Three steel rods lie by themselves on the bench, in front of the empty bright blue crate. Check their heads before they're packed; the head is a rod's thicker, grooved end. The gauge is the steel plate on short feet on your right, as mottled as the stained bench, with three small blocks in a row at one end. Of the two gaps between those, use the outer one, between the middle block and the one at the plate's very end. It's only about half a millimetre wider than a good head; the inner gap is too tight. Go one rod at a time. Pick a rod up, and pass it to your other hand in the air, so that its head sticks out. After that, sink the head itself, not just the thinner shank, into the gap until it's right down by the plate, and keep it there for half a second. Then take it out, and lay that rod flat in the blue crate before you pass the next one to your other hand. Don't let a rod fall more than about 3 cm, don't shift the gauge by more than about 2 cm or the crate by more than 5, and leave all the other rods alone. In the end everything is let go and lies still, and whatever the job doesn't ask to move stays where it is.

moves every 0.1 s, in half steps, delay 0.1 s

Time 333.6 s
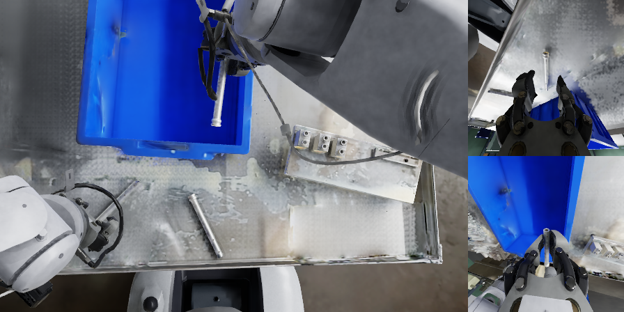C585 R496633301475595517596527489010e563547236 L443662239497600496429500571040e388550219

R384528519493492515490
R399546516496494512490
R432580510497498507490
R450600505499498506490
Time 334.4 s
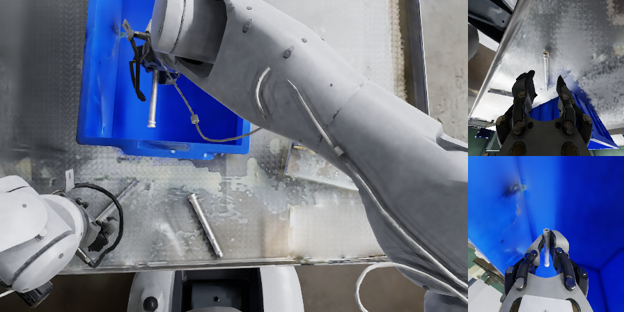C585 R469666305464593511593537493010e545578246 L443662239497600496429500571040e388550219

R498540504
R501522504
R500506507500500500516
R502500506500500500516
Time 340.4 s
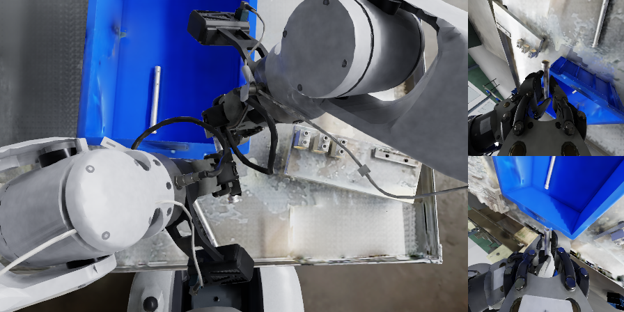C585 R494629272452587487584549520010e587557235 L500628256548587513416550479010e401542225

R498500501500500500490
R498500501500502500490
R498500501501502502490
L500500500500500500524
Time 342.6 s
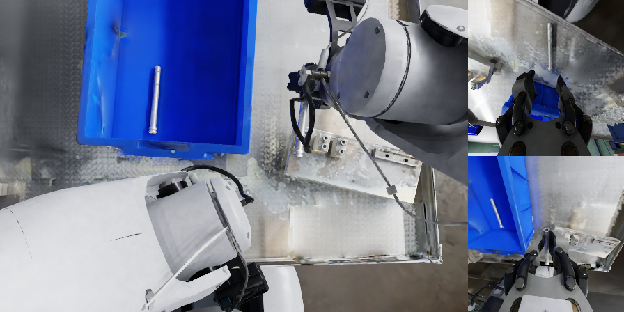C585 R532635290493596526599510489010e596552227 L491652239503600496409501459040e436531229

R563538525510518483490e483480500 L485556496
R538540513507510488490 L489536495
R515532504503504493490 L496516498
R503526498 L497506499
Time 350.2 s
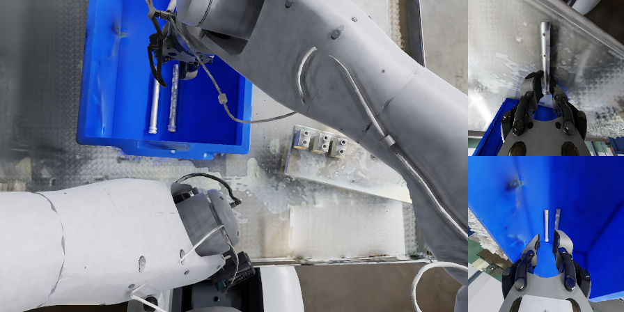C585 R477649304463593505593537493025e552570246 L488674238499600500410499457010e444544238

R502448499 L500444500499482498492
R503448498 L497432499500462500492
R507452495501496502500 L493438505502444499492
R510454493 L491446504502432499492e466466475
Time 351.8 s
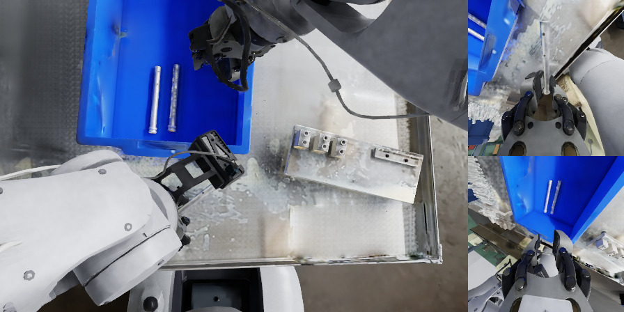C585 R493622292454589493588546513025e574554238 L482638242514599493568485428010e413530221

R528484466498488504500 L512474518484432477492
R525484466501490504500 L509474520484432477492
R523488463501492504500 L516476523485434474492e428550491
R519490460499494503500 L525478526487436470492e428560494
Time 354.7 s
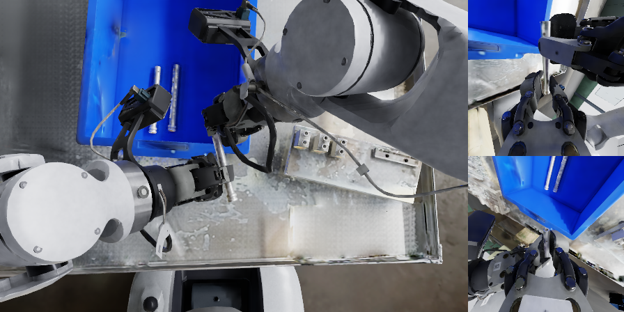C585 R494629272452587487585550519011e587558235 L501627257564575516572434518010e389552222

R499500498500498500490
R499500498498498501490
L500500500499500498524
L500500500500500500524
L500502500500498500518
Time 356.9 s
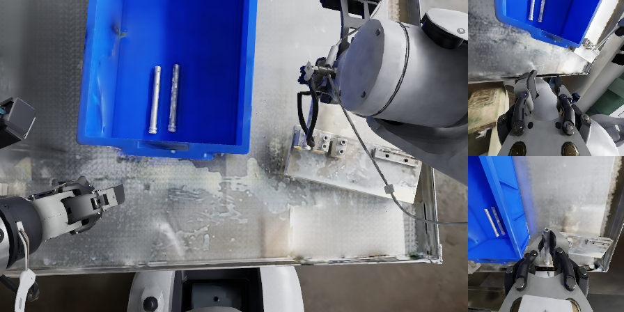C585 R539637294501595531598505481011e596553227 L463616250538590519588458523032e373554194

R541540511505508487490
R517532503503504493490 Le508474487
R505528497 Le511466485
R499514496e487488502 L494500502
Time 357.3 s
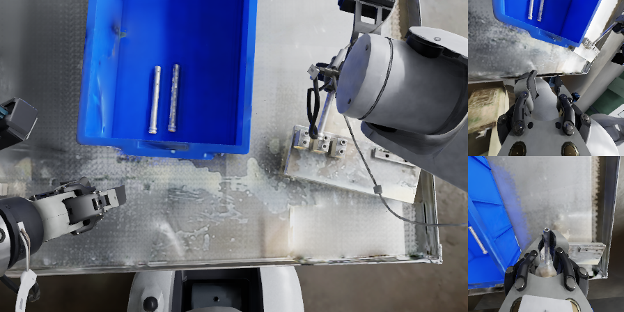C585 R544643296508594534597500477011e595552228 L464616250539590518588458523032e373552193

R501504497e486482497
R504496502
R502500499
hold
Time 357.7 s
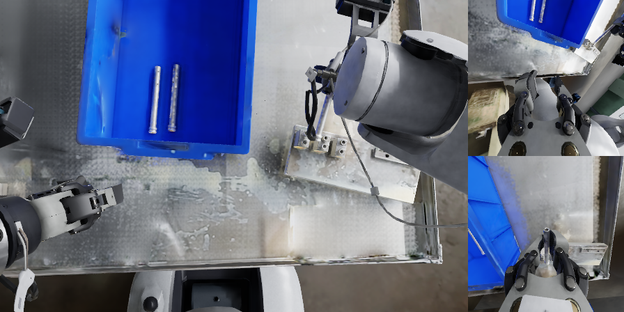C585 R544644295508594533597500477011e593550228 L463616250538591519588458523032e374551193

hold
hold
hold
hold
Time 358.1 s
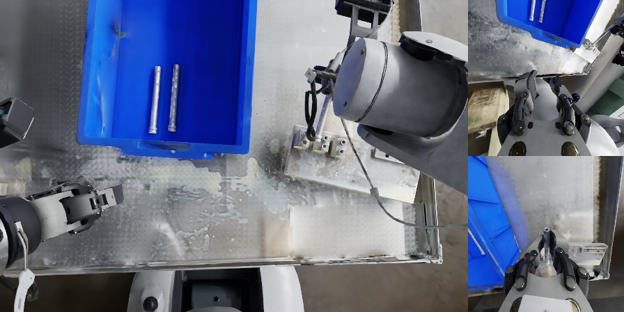C585 R544644295508594533597500477011e593550228 L463616250538590519588458523032e374550192

R502504499
R501508497
R501516494e483484500
R501520494e477480501
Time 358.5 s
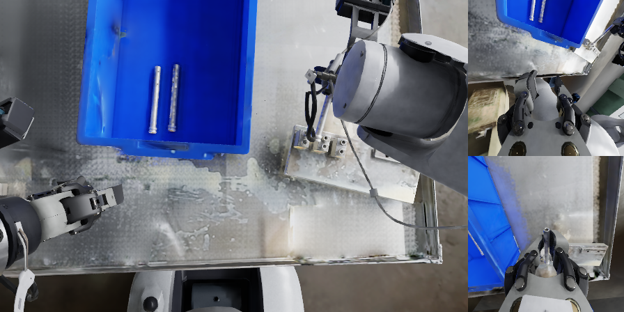C585 R544645295507594533597501476011e593550228 L463616250538590519588458523032e374550192

R503518501
R500518500
R499526498e477492506
R499530498e471488508
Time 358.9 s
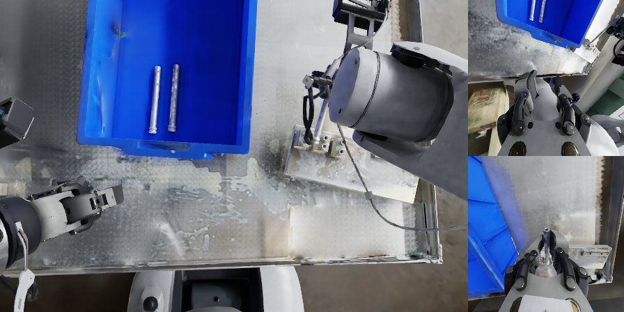C585 R544649295508594533597501476011e590549229 L463616250538590519588458523032e374550192

R501526502
R501526502
R500522500e476492507
R499516498e469484504
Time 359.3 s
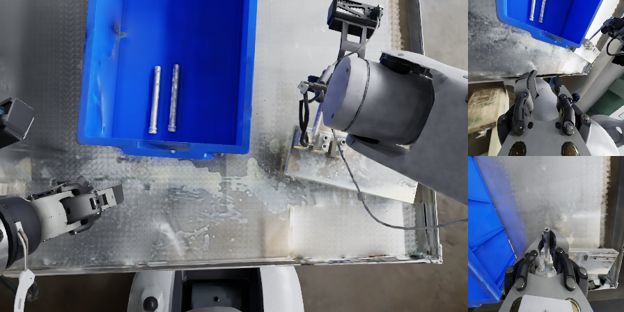C585 R544654294507594533597501476011e586548230 L463616250538590519588458523032e374550192

R501504504
R501502504
hold
hold
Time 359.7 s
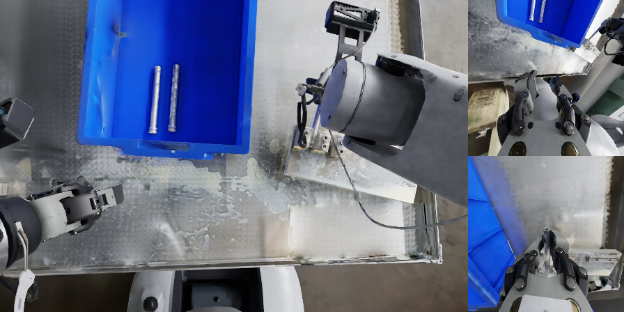C585 R544656295508594533597500476011e583546230 L463616250538590519588458523032e374550192

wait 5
R500488500
R500476500
R500448500
R500430500e486450466
R465422509495494506490e467454474
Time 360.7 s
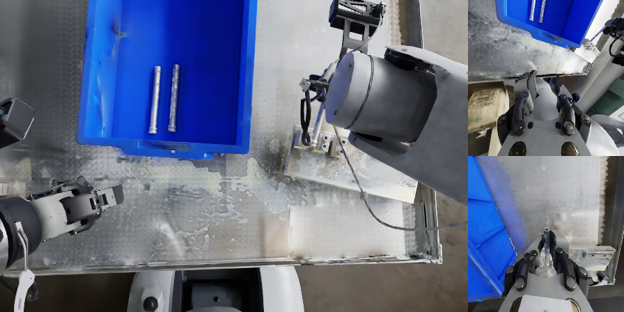C585 R544648294507594532597501476011e581542228 L463616250538590519588458523032e374550192

R434426514488490511490
R402436523486488515490
R382446525482486517490
R370468526483486514490
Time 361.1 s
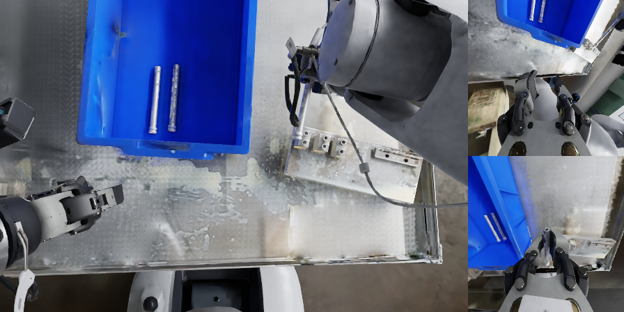C585 R526635297495598520598508484010e572539228 L463616250538590519588458523032e374550192

R370486526486488512490
R369504522488490511490
R371512520490492510490
R389536515490492507490
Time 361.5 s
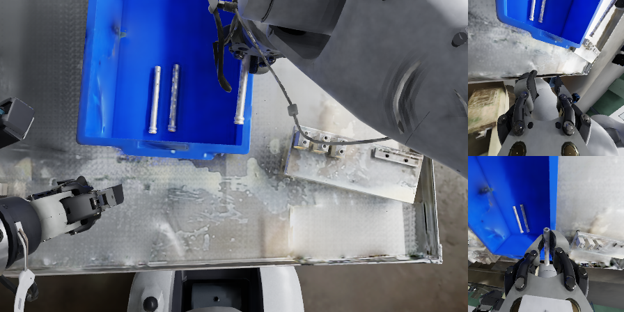C585 R504634302488599512598514489010e558546235 L463616250538590519588458523032e374550192

R406556511492494506490e437580536
R436586505493496505490e463584535
R453604498495498506490
R475622495
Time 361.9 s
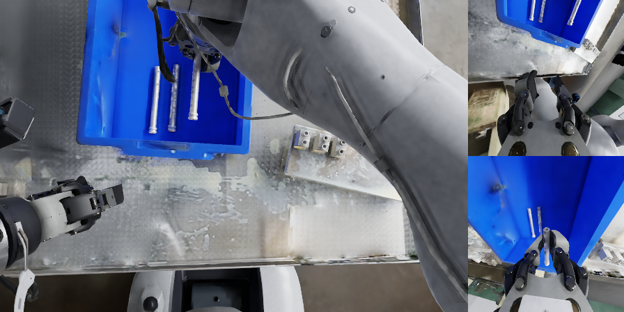C585 R488647305484598507598517492010e546560242 L463616250538590519588458523032e374550192

R484628494
R493604493
R494576492e497562509
R496540498e505540507
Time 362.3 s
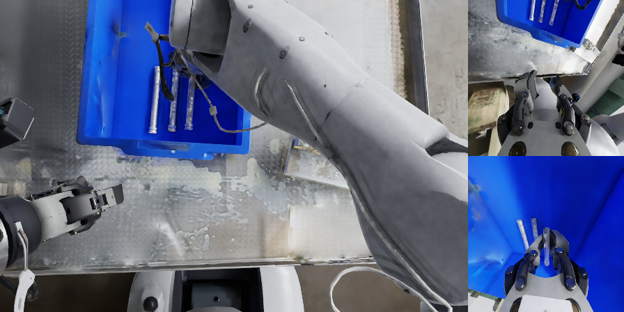C585 R486669304483598506598517493010e543574245 L463616250538590519588458523032e374550192

R497520495
R500504500498502501516
R500500500500502500516
R498498501500500500512
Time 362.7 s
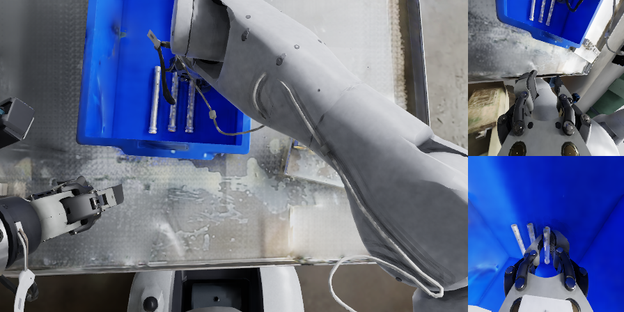C585 R485673304483598506598517492018e543579246 L463616250538590519588458523032e374550192

hold
hold
hold
hold
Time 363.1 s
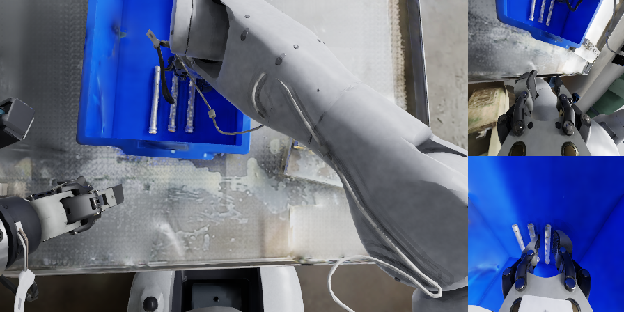C585 R485673304483598506598517492025e543578246 L463616250538590519588458523032e374550192

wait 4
R500480500
R500460500
R499414503
R501378502
R500356507
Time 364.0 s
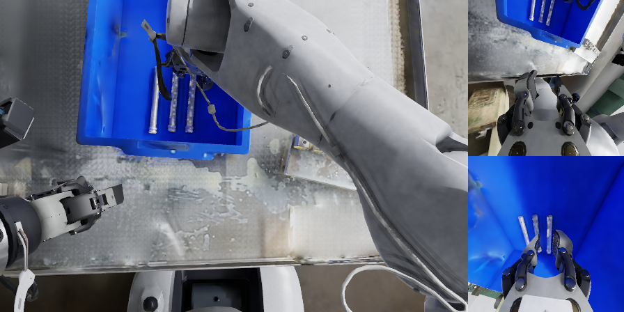C585 R485662303483599504598517492025e545572245 L463616250538590519588458523032e374550192

R500354507e513434484
R499376506e509450484
R495396506
R499432506
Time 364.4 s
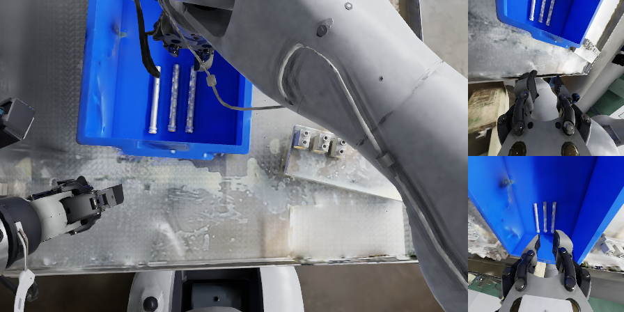C585 R485636303483598504598517492025e546560242 L463616250538590519588458523032e374550192

R499456506
R501482502
R502492503
R502498503
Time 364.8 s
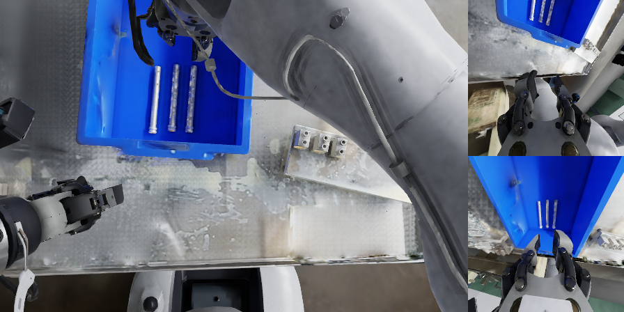C585 R485628304483598505598518492025e546556240 L463616250538590519588458523032e374550192

hold
hold
hold
hold
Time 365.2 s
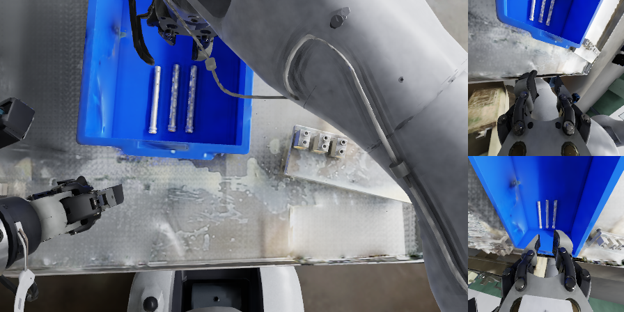C585 R485628304483598505598518492025e546556240 L463616250538590519588458523032e374550192

hold
hold
hold
hold
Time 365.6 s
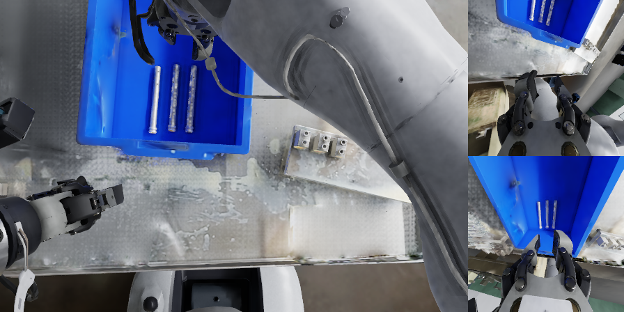C585 R485628304483598506598517492025e546556240 L463616250538590519588458523032e374550192

hold
hold
hold
hold
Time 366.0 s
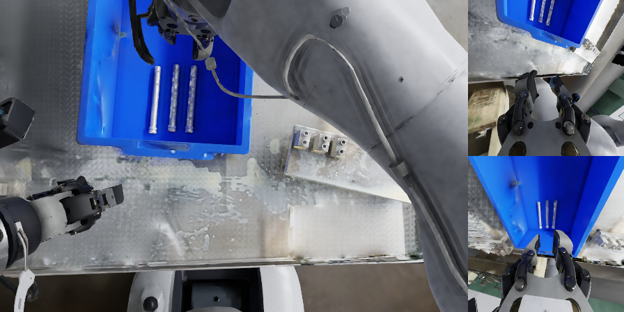C585 R485628304483598506598517492025e546556240 L463616250538590519588458523032e374550192

hold
hold
hold
hold
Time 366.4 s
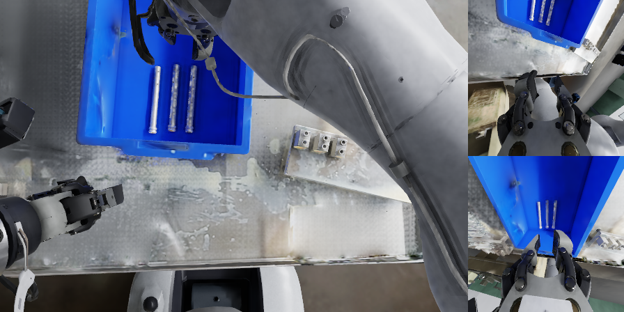C585 R485628304483598506598517492025e546556240 L463616250538590519588458523032e374550192

done
